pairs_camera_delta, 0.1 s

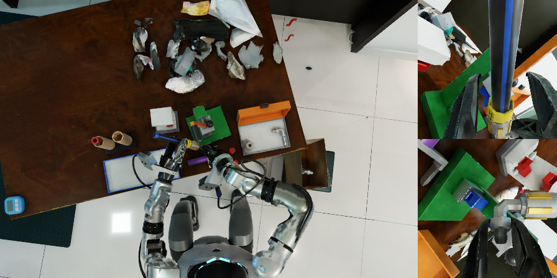R -6 28 1057, -49 -47 73, -73 -24 -64, 19. L -92 3 1008, 34 -94 1, 60 20 -77, 43. Camera 1189, 0 -10 -99

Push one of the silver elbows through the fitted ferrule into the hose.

R: position x=-3 y=-1 z=-4 rotation rx=+1.0 ry=-1.0 rz=+0.1 grip=-19 | L: position x=+1 y=-1 z=-1 rotation rx=+0.3 ry=-1.0 rz=+0.0 grip=+1
